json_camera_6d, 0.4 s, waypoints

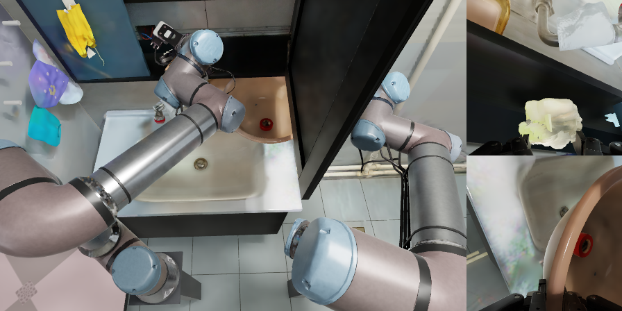R 238 -129 932, -49 10 87, -79 -48 -39, 16. L -187 -327 902, -42 -27 87, -84 47 -26, 50. Camera 1008, -2 -48 -88
{"right": {"position": [0.238, -0.129, 0.932], "rotation": [-0.377, 0.871, -0.316, -0.786, -0.481, -0.388], "gripper": 0.016}, "left": {"position": [-0.187, -0.327, 0.902], "rotation": [0.340, 0.838, 0.427, -0.841, 0.474, -0.260], "gripper": 0.050}}

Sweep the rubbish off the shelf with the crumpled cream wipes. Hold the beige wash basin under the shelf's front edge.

{"right": {"position": [0.239, -0.130, 0.932], "rotation": [-0.379, 0.871, -0.312, -0.786, -0.481, -0.388], "gripper": 0.000}, "left": {"position": [-0.215, -0.333, 0.898], "rotation": [0.376, 0.788, 0.488, -0.780, 0.554, -0.293], "gripper": 0.010}}
